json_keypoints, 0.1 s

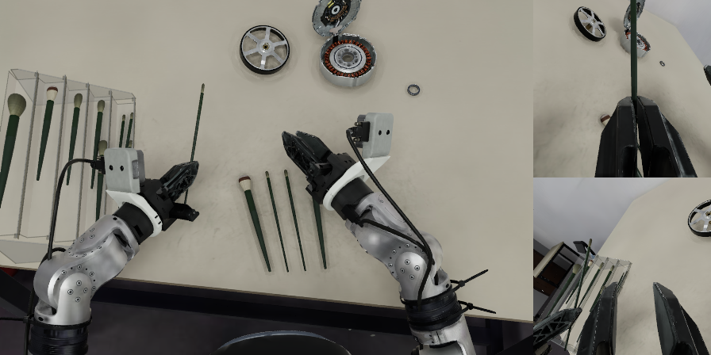R 390 -45 164, 84 54 -8, 36 -66 -66, 27. L 370 96 140, 76 -59 -27, -40 -75 52, 3. Camera 0 4 849, 44 -1 -90, -7 -100 -2
{"right": {"points": [289.1, -109.4, 173.4, 381.1, -29.0, 179.6, 398.2, -60.1, 148.2]}, "left": {"points": [278.8, 167.5, 172.6, 365.1, 87.6, 146.0, 374.5, 105.1, 133.9]}}

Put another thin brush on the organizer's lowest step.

{"right": {"points": [285.8, -107.5, 169.4, 382.2, -33.4, 155.5, 394.8, -70.3, 128.1]}, "left": {"points": [278.2, 176.5, 174.3, 369.3, 110.8, 130.8, 375.7, 128.0, 122.9]}}
